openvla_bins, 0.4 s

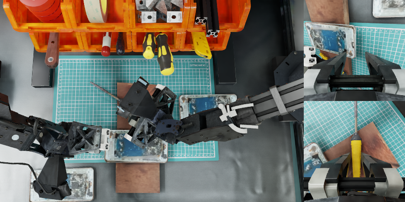R -44 21 656, -55 -20 81, 53 -83 16, 19. L -135 99 618, 40 22 89, -92 5 39, 38. Camera 689, 3 -18 -98

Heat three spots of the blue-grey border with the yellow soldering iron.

128 128 128 128 128 128 0 128 128 128 128 128 128 177
